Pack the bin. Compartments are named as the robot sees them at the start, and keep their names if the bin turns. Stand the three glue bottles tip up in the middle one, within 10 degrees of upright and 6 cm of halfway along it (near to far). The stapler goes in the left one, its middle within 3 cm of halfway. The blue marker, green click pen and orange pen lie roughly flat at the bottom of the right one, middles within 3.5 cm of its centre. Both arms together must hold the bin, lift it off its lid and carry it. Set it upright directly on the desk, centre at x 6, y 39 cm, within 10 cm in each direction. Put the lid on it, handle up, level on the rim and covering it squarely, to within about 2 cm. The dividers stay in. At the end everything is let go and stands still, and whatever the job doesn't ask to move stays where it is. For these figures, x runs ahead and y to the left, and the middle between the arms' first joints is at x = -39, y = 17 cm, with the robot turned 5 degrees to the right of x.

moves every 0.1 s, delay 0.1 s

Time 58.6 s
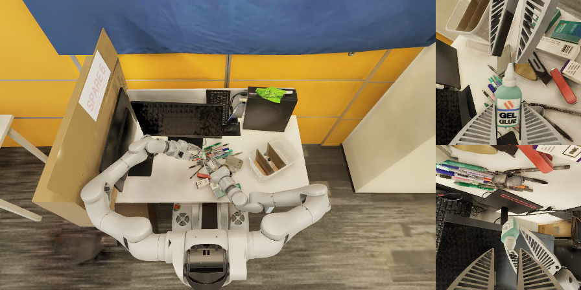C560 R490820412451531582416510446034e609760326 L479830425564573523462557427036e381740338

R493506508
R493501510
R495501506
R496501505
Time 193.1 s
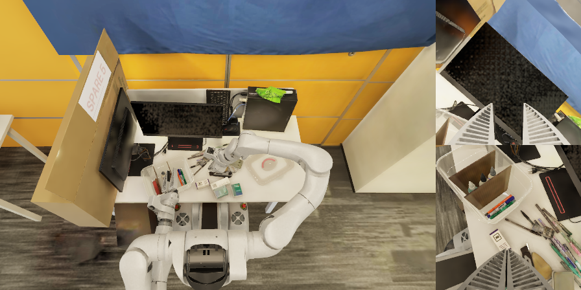C560 R492810392463592514531498595000e595718352 L447794385502503600572431500042e434771217

R478490500500504502500e486499510 L504497502501500493500
R470486498499506503500 L505496502501500489500
R469488496498505502500 L506496502500500489500e497503502
R479491499499503501500 L505497501500500493500e494503502
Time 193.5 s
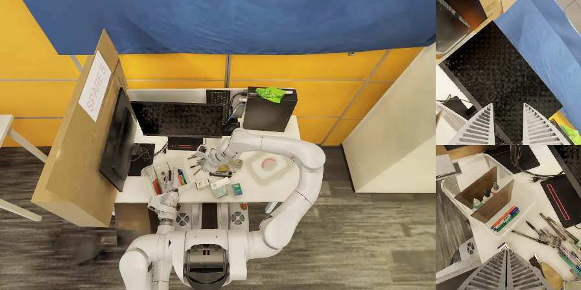C560 R482807390462591514538502593000e589717357 L448794385502502600561421500042e435772217

R482490502500503501500 L504495501501500495500
R482490502500503502500 L503496502501500494500
R483490502500503502500 L503497502501500494500
R486491502 L504497501501500495500
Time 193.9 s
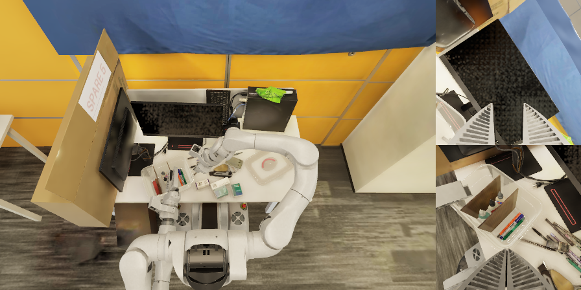C560 R474804388460591513541505591000e583715359 L449793385501501600554416500042e435772217

R488492503501502501500 L503497501501500496500
R490493503 L502498501e495502502
R493494503 L502498501500501498500e493502502
R494494503500501500500 L502498501
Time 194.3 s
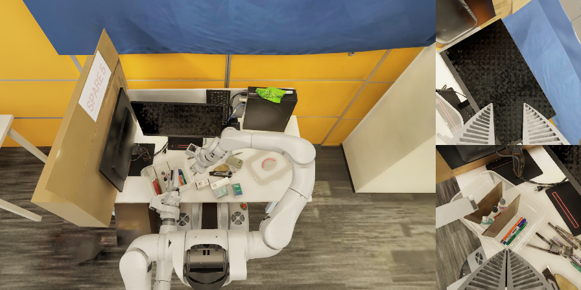C560 R470802388460591513543506590000e581713360 L450793385501501600549413500042e435773217

R494494503e496502502 L502497501501500499500
R495495503501501501500e497502502 L502498501501500498500
R497500499 L501497501
R497500500500502500500 L501498501500500498500
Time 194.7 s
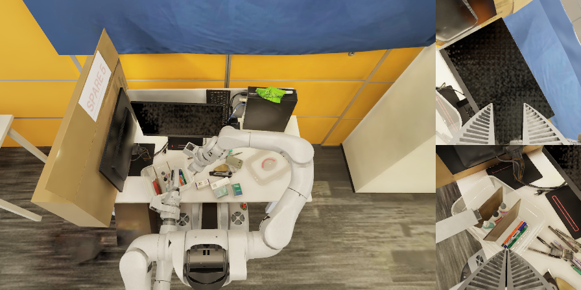C560 R468800388459590514544506590000e579713361 L451792385501500600547412500042e434773218

L501498501
R501500502
R502500502
R502500502
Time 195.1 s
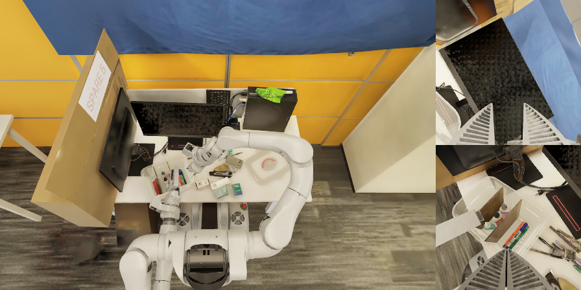C560 R467800388459590514545507589000e579713361 L451792386501500600547412500042e434773218

R501500502
hold
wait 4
R512505507501496498524
R525510514503493496524
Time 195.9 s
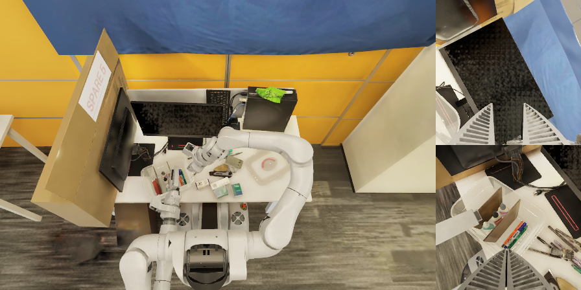C560 R468801389459590514544506589003e579713361 L451792386501500600546411500042e434773218

R532513517503492495517
R521509511502494497500
R521509511501495497500
R526511514502492496500
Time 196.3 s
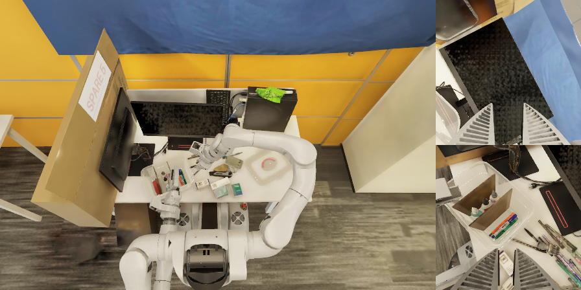C560 R478805394463592514535500594022e582716360 L451792386501500600546411500042e434773218

R531513517503492495500
R522510511502495497500
R522511509501494497500
R529514512501492495500
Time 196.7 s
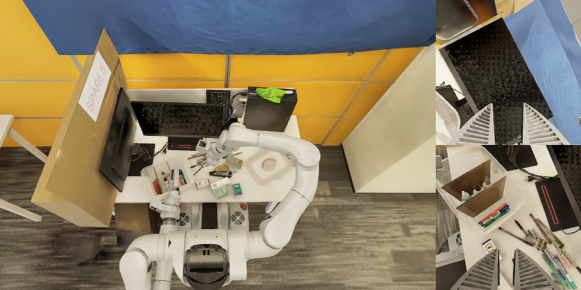C560 R487808401466593514525494597022e586718358 L451792386501500600546411500042e434773218

R531515515502492495500e510498493
R520508512502495497500
R519504514503495497500
R526509517503492496500
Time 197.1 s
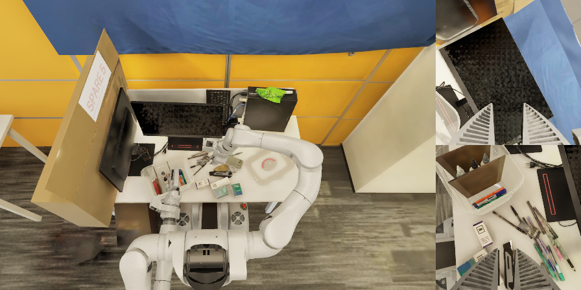C560 R498814405471595513515491598022e589718356 L451792386501500600546411500042e434773218

R530510518502491496500
R520505515502495498500
R521505514502495497500
R529509514502492496500
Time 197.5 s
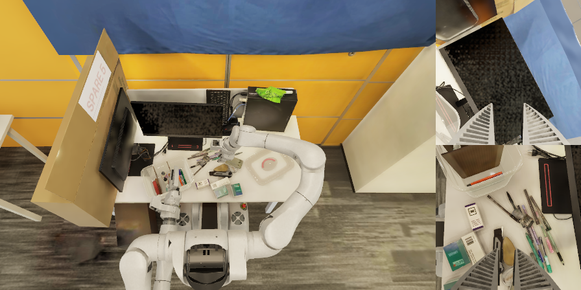C560 R508818411474596513504488599022e593717354 L451792386501500600546411500042e434773218

R531510516503491496500e511506492
R521505512502494497500e508507494
R523510504501495497500
R531513504501493496500
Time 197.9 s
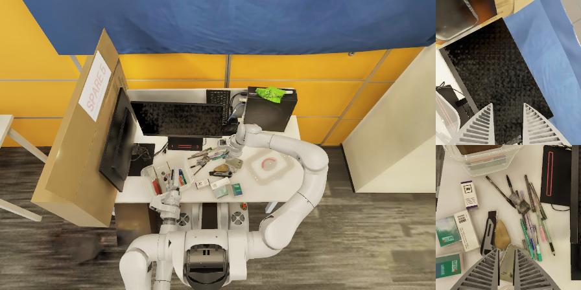C560 R518821416478597513493485599022e596718351 L451792386501500600546411500042e434773218

R535512504501492496500
R524505507502495498500
R525505502501495498500
R532507499501494496500
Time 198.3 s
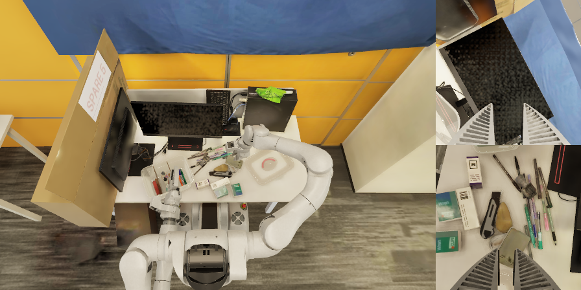C560 R530826417481597512482484597022e601720347 L451792386501500600546411500042e434773218

R536507498502493496500
R524504499502495498500e512509487
R523504495501496498500e513510485
R529508489500495498500
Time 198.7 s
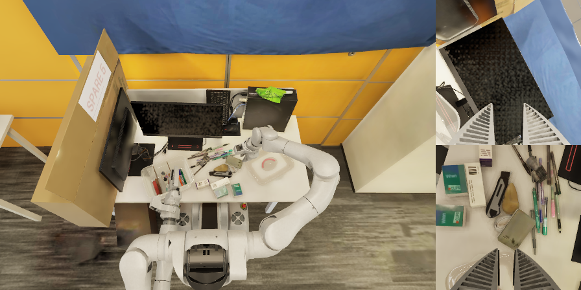C560 R542828417485598513474483595022e606721342 L451792386501500600546411500042e434773218

R534511485500494497500
R524504492501496498500
R522502490500497499500
R529504486500496498500
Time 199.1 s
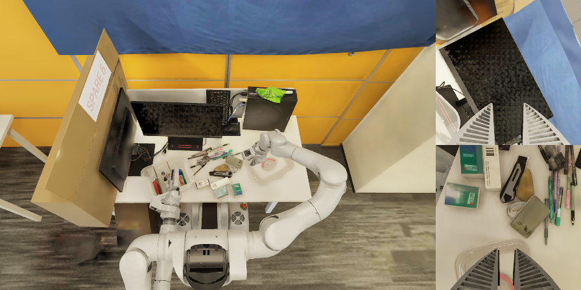C560 R553832412487598512467484593022e611723335 L451792386501500600546411500042e434773218

R533505484501495497500
R522502490501497498500
R521501489501497499500
R529504485501496498500
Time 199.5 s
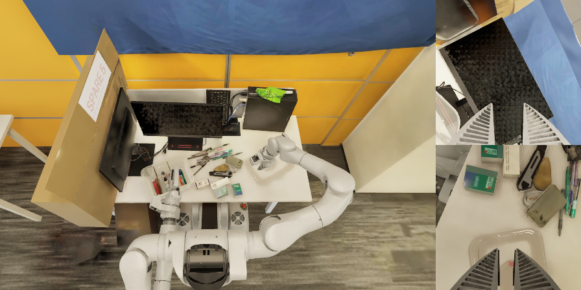C560 R563834406489599512461485591022e616726326 L451792386501500600546411500042e434773218

R532504483501496498500
R522502490501497498500
R521503489500497499500
R528507485500496498500
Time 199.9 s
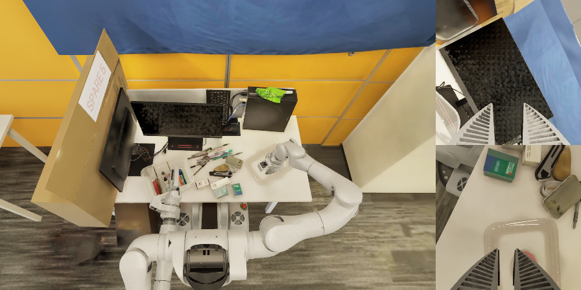C560 R574836400491599512455485588022e619729316 L451792386501500600546411500042e434773218

R531508485501497498500
R523505489501498498500e502503482
R514510495e501495495
R509506511503499499500
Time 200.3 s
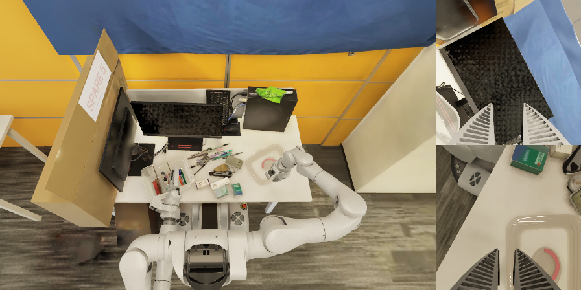C560 R583841393492599510452487587022e621732308 L451792386501500600546411500042e434773218

R508512504
R507515497500499498500
R506513497
R505511498e500493506
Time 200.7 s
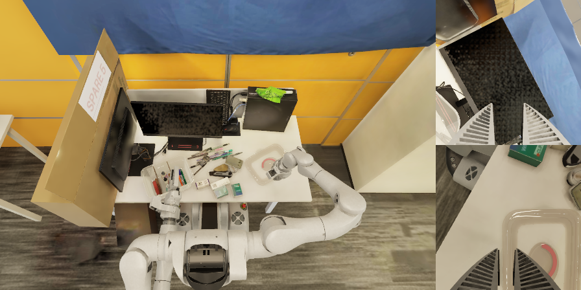C560 R584844395492599513450485585022e620731309 L451792386501500600546411500042e434773218

R506510498e500492506
R505502505501500499500
R504503503
R504506500
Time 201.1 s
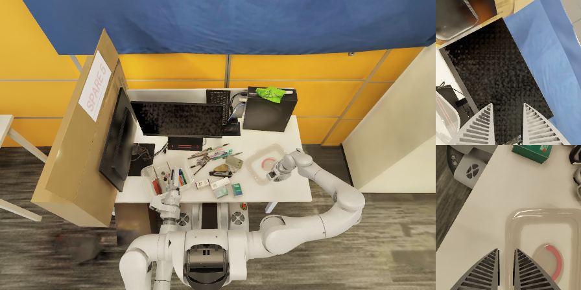C560 R585847395493599513450485585022e620729311 L451792386501500600546411500042e434773218

R503508497
R502506497
R502504498
R501503498
